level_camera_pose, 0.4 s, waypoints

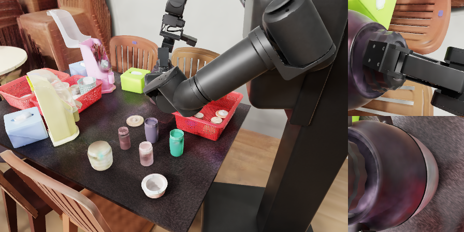R -53 496 1165, -25 97 2, -11 0 -99, 80. L -52 525 1090, -5 35 94, 100 1 6, 36. Camera 700, 0 57 82, 100 0 0
R487624541475597502489500401080 L487631522495535594600501506036

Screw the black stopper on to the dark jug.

R486625541475597503490500401068 L487631522495535594600501505019
